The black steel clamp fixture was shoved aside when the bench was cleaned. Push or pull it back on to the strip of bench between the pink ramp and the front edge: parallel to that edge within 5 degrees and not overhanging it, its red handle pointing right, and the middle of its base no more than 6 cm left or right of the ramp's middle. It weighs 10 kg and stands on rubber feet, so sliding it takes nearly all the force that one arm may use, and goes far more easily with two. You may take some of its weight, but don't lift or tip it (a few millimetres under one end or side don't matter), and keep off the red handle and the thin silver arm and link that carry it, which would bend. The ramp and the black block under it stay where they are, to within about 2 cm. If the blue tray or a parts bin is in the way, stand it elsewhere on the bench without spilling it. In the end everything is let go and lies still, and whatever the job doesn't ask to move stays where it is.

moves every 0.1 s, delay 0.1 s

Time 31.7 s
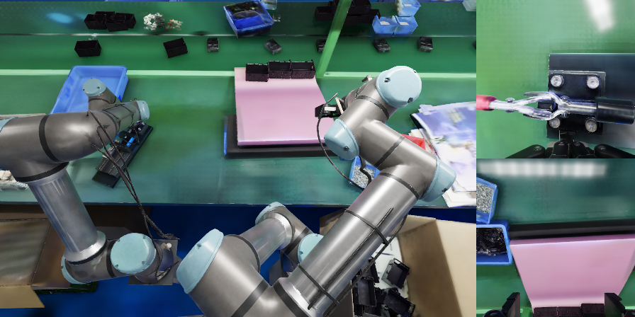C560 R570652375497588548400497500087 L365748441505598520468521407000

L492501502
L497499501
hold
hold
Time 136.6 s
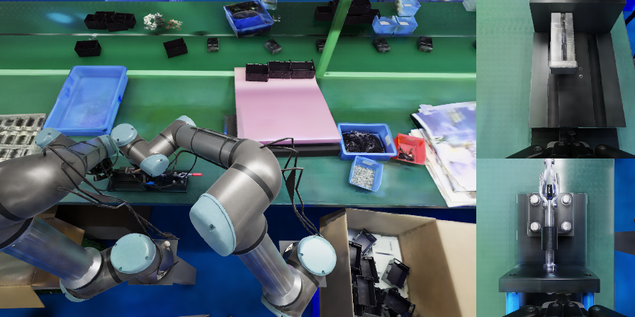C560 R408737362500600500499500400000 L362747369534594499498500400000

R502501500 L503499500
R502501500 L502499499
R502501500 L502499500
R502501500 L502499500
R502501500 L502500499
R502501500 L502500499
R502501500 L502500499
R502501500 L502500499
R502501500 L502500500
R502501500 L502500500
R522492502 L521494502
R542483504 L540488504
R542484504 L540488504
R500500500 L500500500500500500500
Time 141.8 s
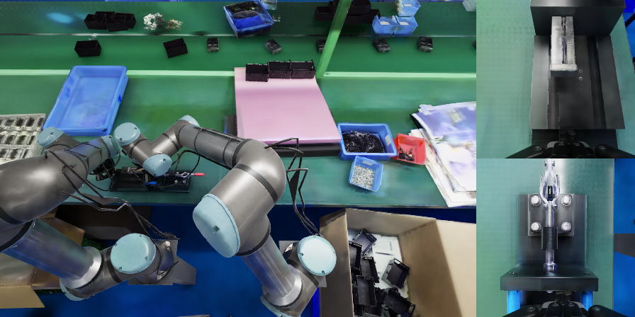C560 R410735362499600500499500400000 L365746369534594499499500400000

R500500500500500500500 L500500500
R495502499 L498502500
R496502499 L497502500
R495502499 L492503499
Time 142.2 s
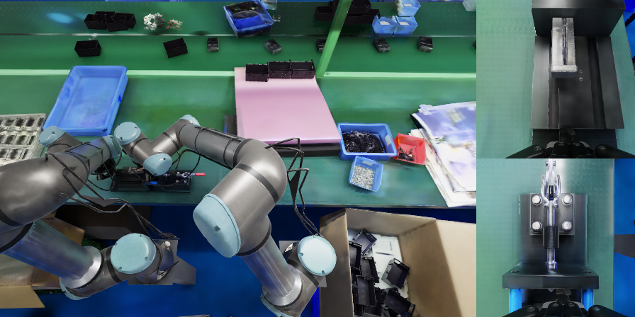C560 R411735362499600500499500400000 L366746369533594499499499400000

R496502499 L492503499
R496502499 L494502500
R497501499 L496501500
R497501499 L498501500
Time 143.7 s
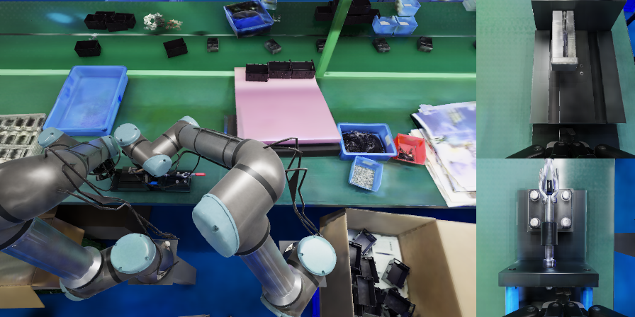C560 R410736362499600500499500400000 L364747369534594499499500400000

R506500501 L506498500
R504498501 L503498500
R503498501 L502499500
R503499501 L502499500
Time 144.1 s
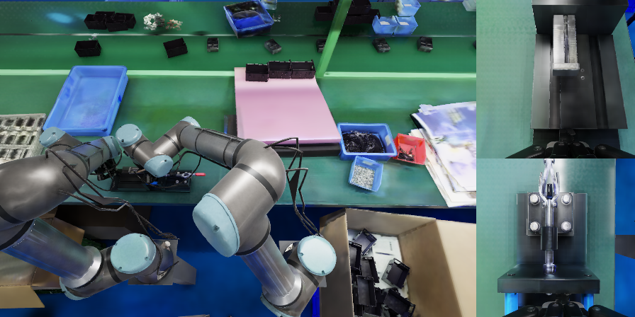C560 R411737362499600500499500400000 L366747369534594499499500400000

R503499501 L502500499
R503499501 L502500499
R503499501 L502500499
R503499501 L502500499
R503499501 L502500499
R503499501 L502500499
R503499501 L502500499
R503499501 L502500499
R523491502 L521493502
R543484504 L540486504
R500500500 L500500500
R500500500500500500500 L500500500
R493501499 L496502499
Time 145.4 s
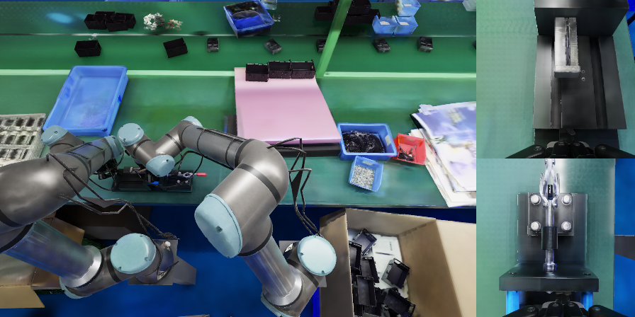C560 R412736362499600500499500400000 L367746370532595500499500400000

R495500499 L494504498
R496500499 L490505498
R497500500 L491505498
L493503499
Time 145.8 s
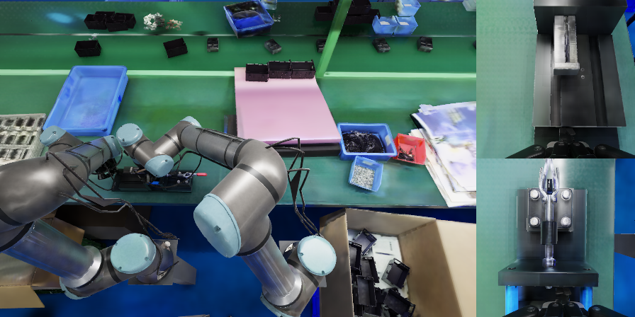C560 R411736361498600500500500400000 L366746369534594499499500400000

L496502499
L497501499
L498501499
hold
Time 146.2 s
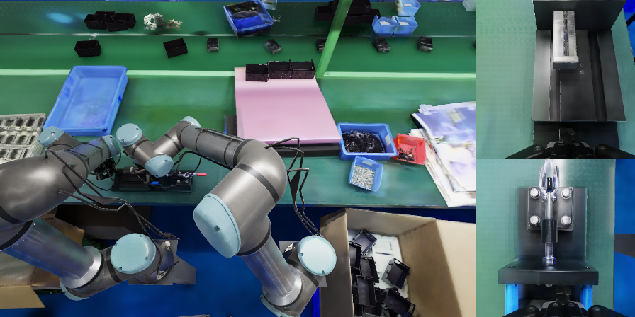C560 R411736362498600500500500400000 L365747369534594499499500400000

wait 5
R504504500500500499500 L505502500
R507507501499501498500 L509504501
R509505501 L511502500
R511502500 L511500500
R509501500 L509499500
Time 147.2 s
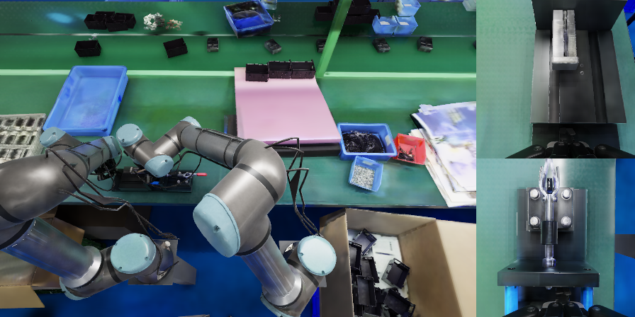C560 R411737362499600500499500400000 L366747369534594499499499400000

R507500500 L506498500
R504498500 L504498501
R503498501 L503499501
R503499501 L503499501
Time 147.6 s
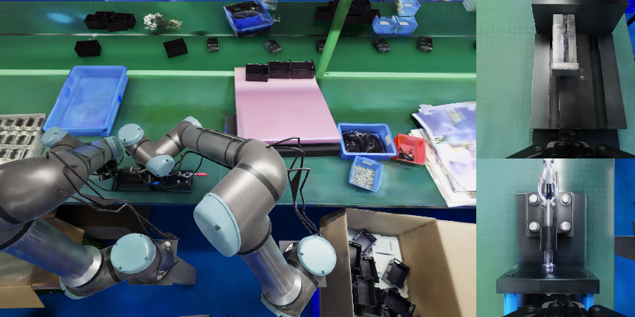C560 R413737362500600499499499400000 L367747369534594499499499400000

R503499501 L503499500
R503499501 L503499500
R503499501 L503499500
R503499501 L503499500
R503499501 L503499500
R503499501 L503499500
R503499501 L503499500
R503500501 L503499500
R523492502 L522492503
R543485504 L541486505
R543486504 L541486505
R500500500 L500500500500500500500
L500500500
R496504500 L496502499
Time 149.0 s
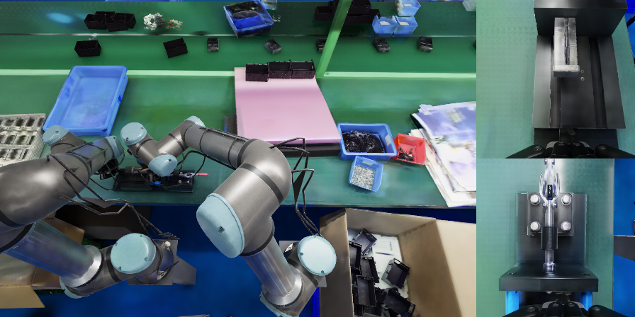C560 R414736362498600499499499400000 L368746370533594499499499400000

R495505501 L498501500
R491506500 L498501500
R491504500
R494503500
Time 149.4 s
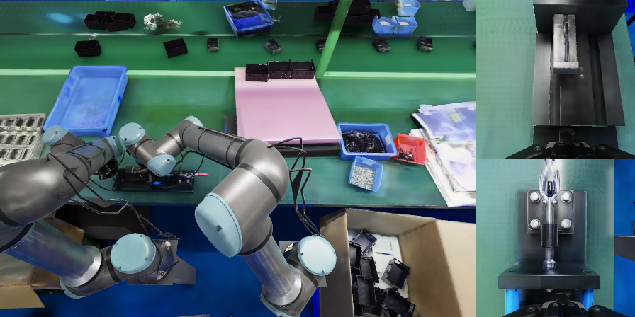C560 R413737362500600499499499400000 L368746369533594499499499400000

R496502500
hold
hold
hold
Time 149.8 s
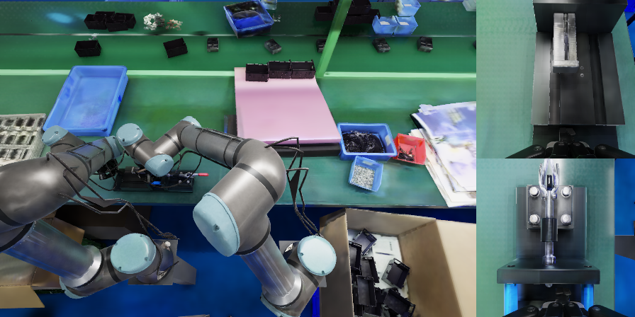C560 R412737362500600499499499400000 L367746369533594499499499400000

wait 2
R505501500 L502503498
R509502500 L503507496500501498500
R511500500 L505505496
R512497501 L507502496
R509496501 L506500497
R506496501 L505499498
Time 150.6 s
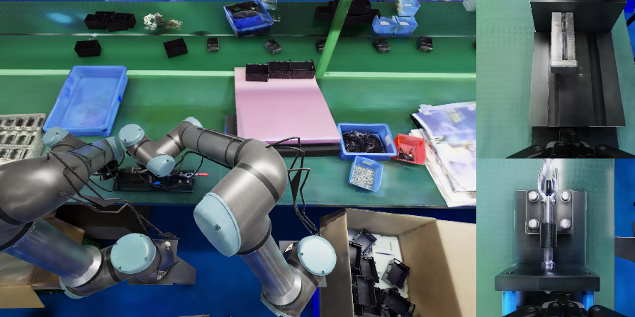C560 R414738361500600499499499400000 L368747369534594499498500400000

R504497501 L504499499
R503498501 L503499499
R503498501 L502500499
R503499501 L502500499
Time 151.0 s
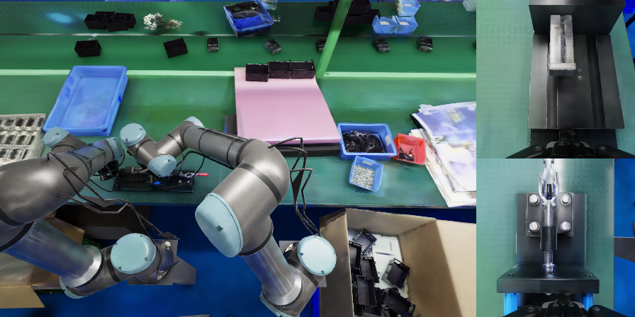C560 R414737362500600499499499400000 L369747369534594499498500400000

R503500501 L502500500
R503500501 L502500500
R503501501 L502500500
R500500500 L500500500
hold
R499500500 L499500500
R498500500 L498500500
R494504500 L494504501
R494504500 L494504501
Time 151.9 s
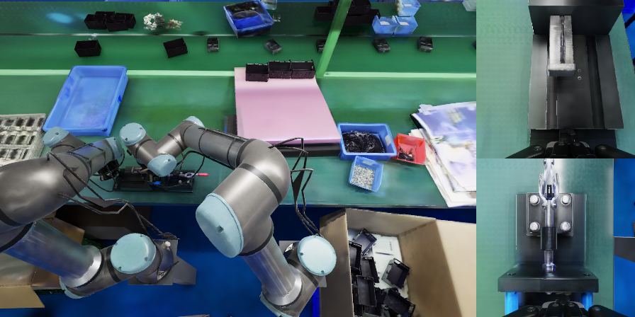C560 R414736362500600499499499400000 L369747369534594499498500400000

R494504500 L495504501
R495503499 L496502501
R497502499 L497501501
R498502499 L498501500
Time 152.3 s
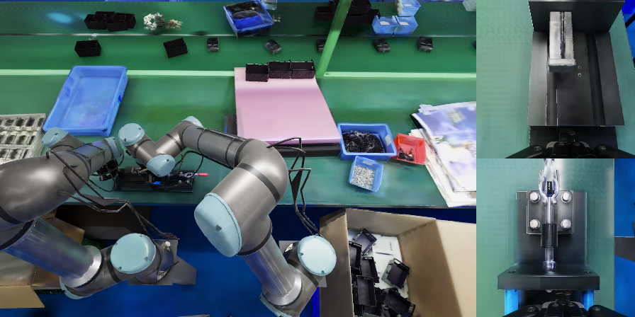C560 R413737362500600499499499400000 L368748369535594499498499400000

L498501500
hold
hold
hold
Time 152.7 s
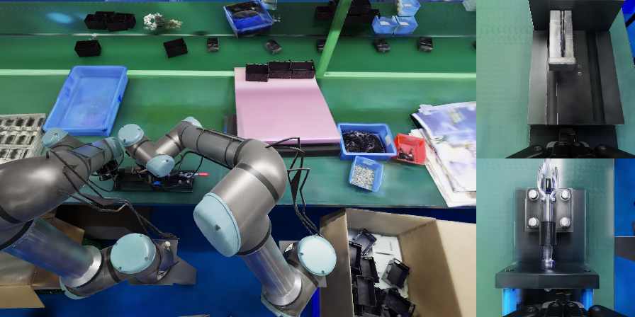C560 R413738361500600499499499400000 L367748369534594499498499400000

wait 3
R503500501 L503499499
R506500502 L505499498
R507498501 L507498498
R508496502 L508496498
R506496501 L507496499
R505497501 L505497499
R503498500 L504498499
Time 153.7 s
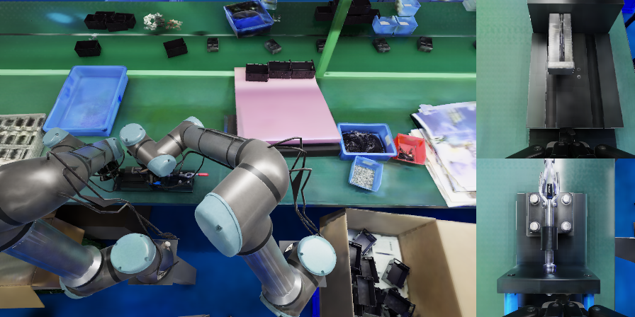C560 R414737362500600499499499400000 L369747368534594499498500400000

R503499501 L503499499
R503499501 L503499499
R503499501 L503500499
R503499501 L503500499
R503500501 L503500500
R503500501 L503500500
R503500501 L503500500
R503500501 L503500500
R503500501 L503500500
R503500501 L503500499
R523491503 L522493501
R543483504 L541485503
R543483504 L540486503
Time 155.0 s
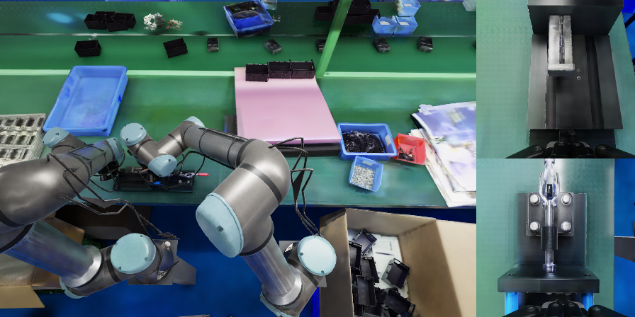C560 R415736362499600499499499400000 L370747368533594499498500400000

R500500500 L500500500500500500500
R500500500 L500500500
R499503500 L503498501
R498503501 L504498501
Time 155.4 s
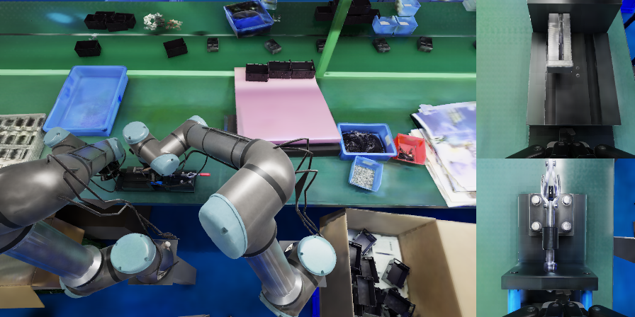C560 R416735362498600499499499400000 L370746368534594499498499400000

R494505500 L503499500
R494504500
R495503500
R496502500
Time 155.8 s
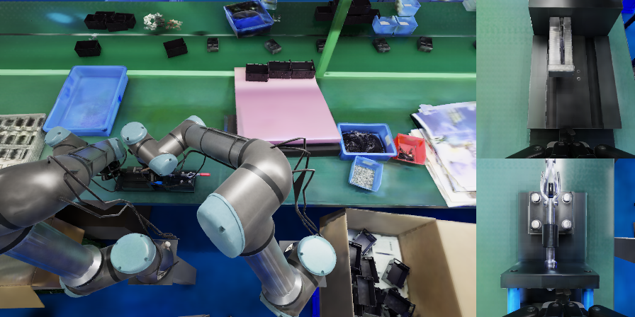C560 R415736362500600499499499400000 L371746368533594499498499400000

R498501500
hold
hold
hold
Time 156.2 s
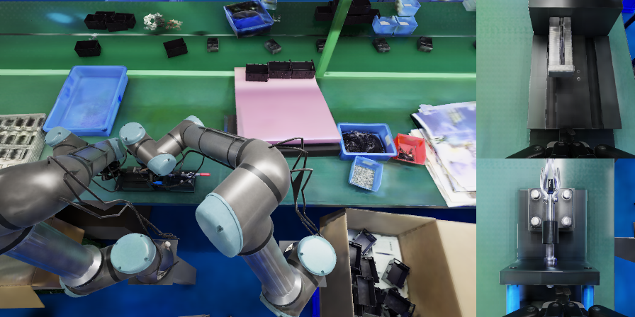C560 R414736362500600499499499400000 L371746368533594499498500400000

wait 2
R504503499 L499503500500500499500
R507505499 L499507500500501498500
R508504499 L501505499
R509500500 L502503499
R507498500 L502500500
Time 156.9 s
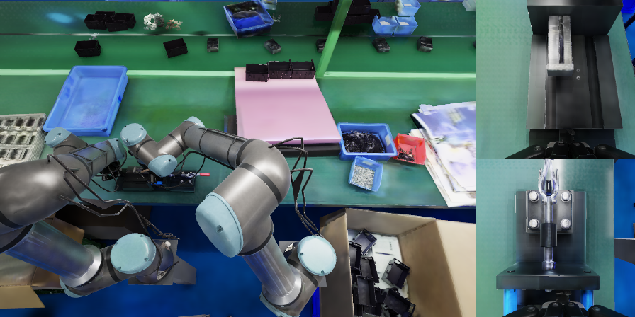C560 R415737362500600499499499400000 L371747368534594499498500400000

R505498500 L502500500
R503498501 L502500500
R503499501 L502500500
R503499501 L502500500
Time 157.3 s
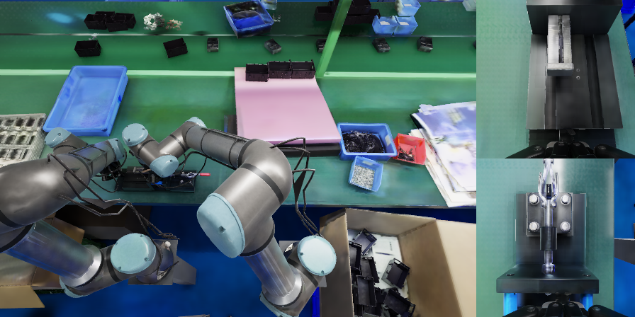C560 R416737361500600499499499400000 L371747368534594499498500400000

R503499501 L502500500
R503499501 L502500500
R503499501 L502500500
R503499501 L502500500
R503500501 L502500500
R503500501 L502500500
R503500501 L502500500
R503500501 L502500500
R523492503 L521492502
R543485505 L540485503
R543485505 L540485503
R537488504 L534488503
R500500500 L500500500
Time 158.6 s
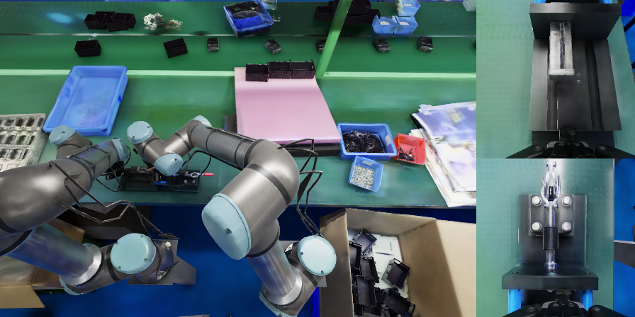C560 R420735362499600499499499400000 L376745369534594499498500400000

R500500500 L500500500
R499502501
R497503501
R493505500
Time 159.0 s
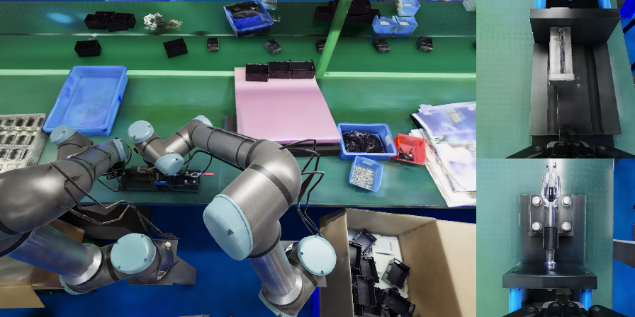C560 R420734362499600499499499400000 L377744369535594499498500400000

R493504499
R494503499
R496501500
R498501500
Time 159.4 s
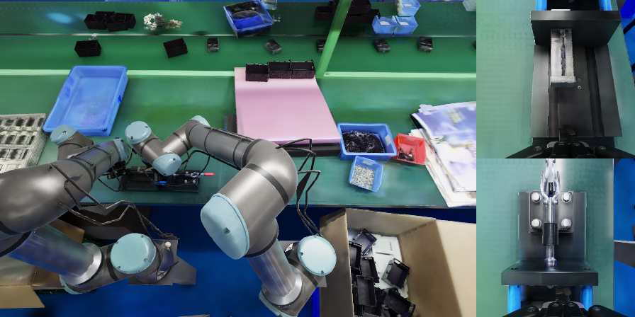C560 R419735362500600499499499400000 L377744369535594499498500400000

hold
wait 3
L496500500
L492500499
L489500498
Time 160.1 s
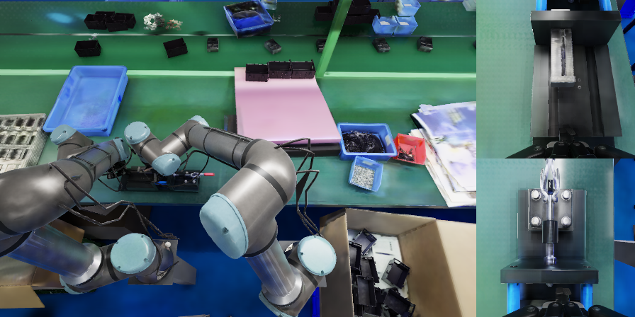C560 R419735362500600499499499400000 L377744369535594499498500400000

L487500498
L489500498
L492500498
L496500499
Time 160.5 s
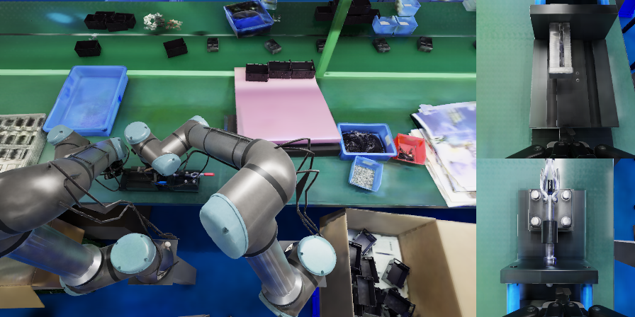C560 R419735362500600499499499400000 L374744369535594499498500400000

L498501499
hold
R503504500 L500505500
R506509500501500501500 L500509500501500501500
R505508500 L502512500
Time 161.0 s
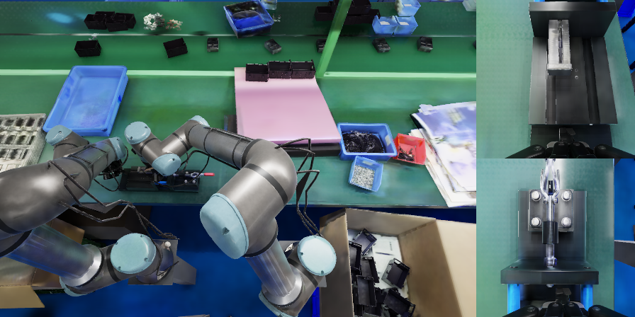C560 R419735362500600499499499400000 L374744369535594499498500400000

R504507500 L504515499
R504502500 L505511499
R505499500 L507506499
R504498500 L505502500
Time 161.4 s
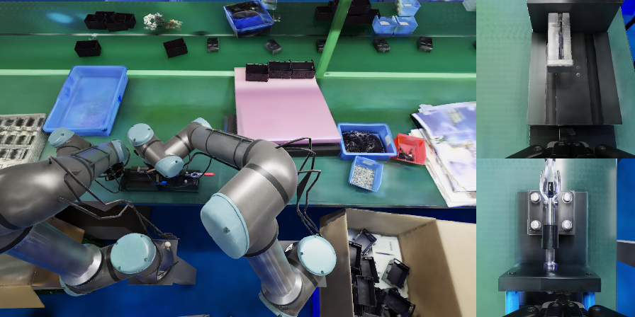C560 R420737362499600500499500400000 L374747369534594500498501400000

R503498500 L504500500
R502499500 L503499500
R502500500 L502499500
R502501500
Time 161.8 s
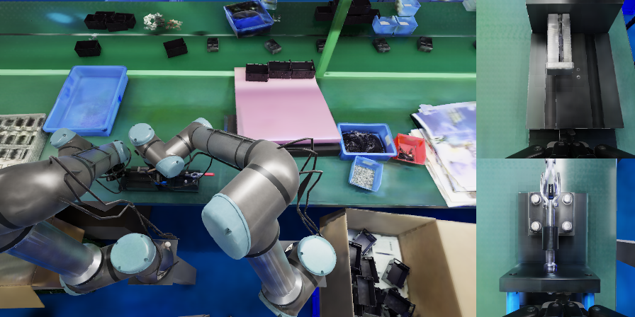C560 R420736362499600500499500400000 L375747369534594500498501400000

R502501500
R502501500
R502501500
R502501500
R502501500
R502501500
R502501500
R502501500
R521493501 L519495501
R540485503 L537489502
R540486503 L537489502
R500500500 L500500500500500500500
R500500500 L500500500
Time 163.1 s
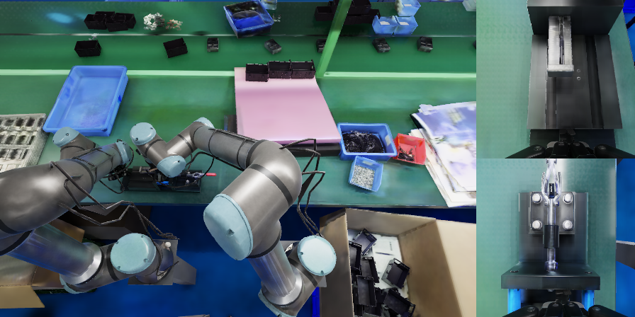C560 R422735362498600500499500400000 L377746369533594500498501400000

R496504500 L495502500
R495505500 L496501500
R491507500 L496501500
R491506499 L497501500
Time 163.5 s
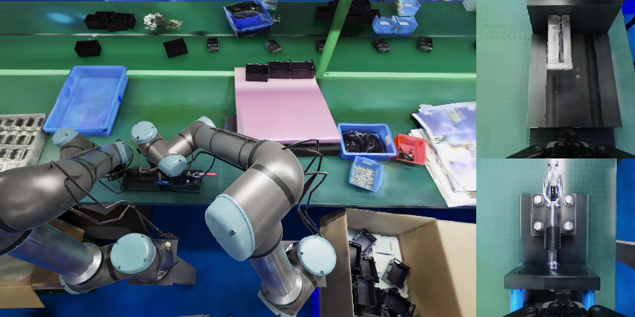C560 R422735363498600500499500400000 L376746369533594500498501400000

R493505499 L497501500
R495503499 L498501500
R496502499
R497502499
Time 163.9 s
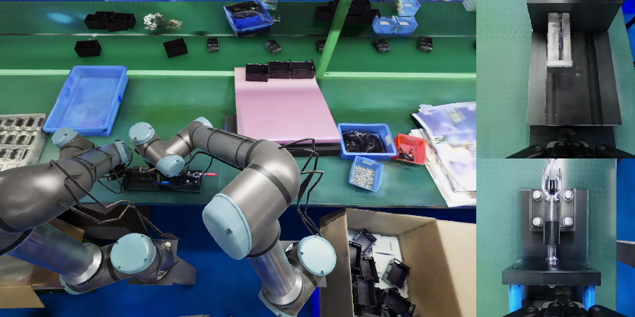C560 R421736363499600500499500400000 L376747369533594500498501400000

R498502499
R498502499
hold
hold
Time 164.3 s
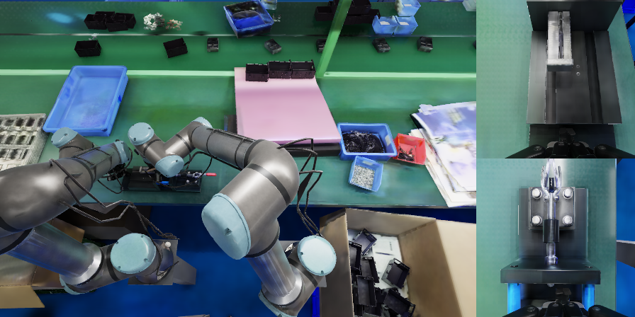C560 R420736362499600500499500400000 L376747369533594500498501400000

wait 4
R505502500 L502502499
R509504500500501500500 L505505498499500499500
R511503499 L506503498
R511500500 L507501498
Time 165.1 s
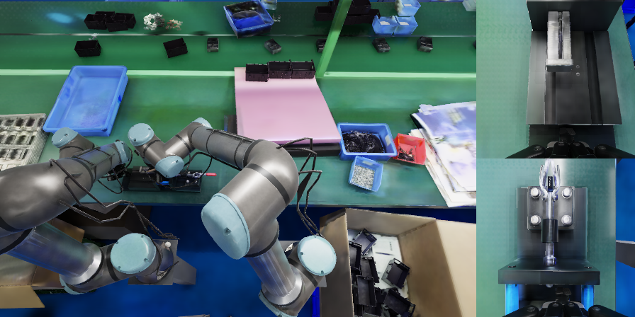C560 R421737362499600500499500400000 L376747369533594500498500400000

R508498500 L506500499
R506498500 L504499499
R504498501 L503499499
R503499501 L503499499
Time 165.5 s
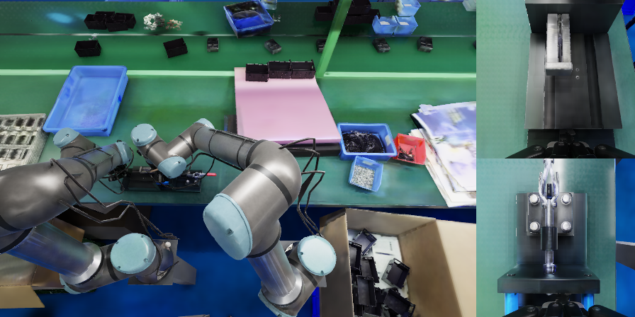C560 R422737362499600500498500400000 L377747368533594499498500400000

R503499501 L503500499
R503499501 L503500499
R503499501 L503500500
R503499501 L503500500
R503499501 L502500500
R503499501 L502500500
R503499501 L502500500
R503500501 L503500500
R503500500 L503500500
R522492502 L521495501
R541484504 L539489502
R541485504 L539490501
R500500500 L500500500500500500500
hold
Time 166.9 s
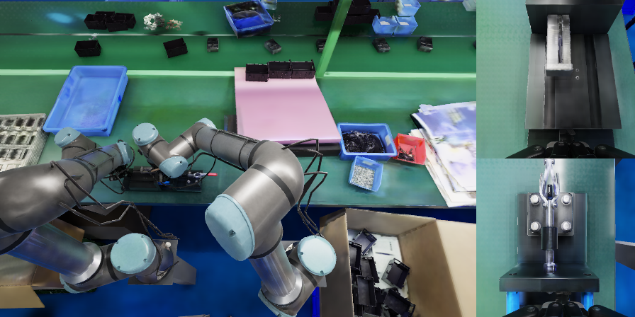C560 R424736362498600500498500400000 L378747368533594499498500400000

R495503500 L491503500
R490505499 L491503500
R490505499 L494502500
R491503499 L497501500
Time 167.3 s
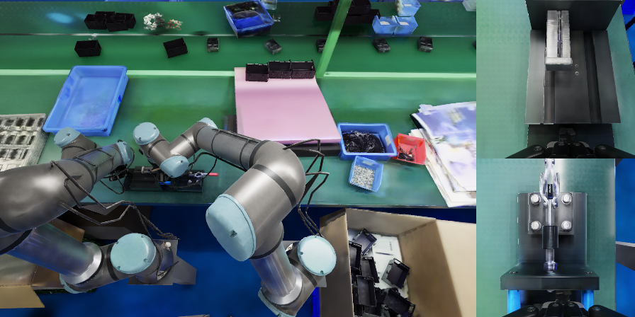C560 R424736362499600500498500400000 L377747368533594499498500400000

R495502499
R497501500
hold
hold
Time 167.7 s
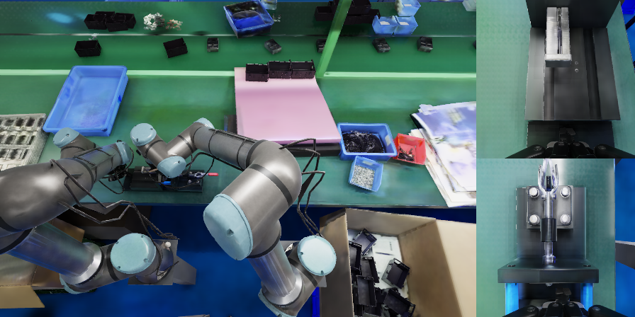C560 R422736362499600500498500400000 L377747368533594499498500400000

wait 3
R505503500 L504501501
R510505500 L509503502500500498500
R512503500 L510502502
R513500501 L511500501
R509498501 L508499501
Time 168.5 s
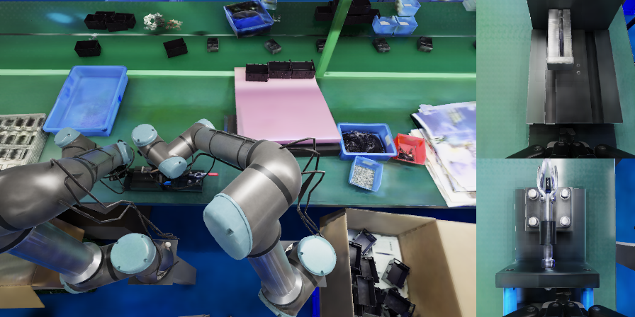C560 R423737362499600500498500400000 L378748369534594499498500400000

R506497501 L506499500
R504498501 L503499500
R503498500 L502499500
R503499500 L502499500
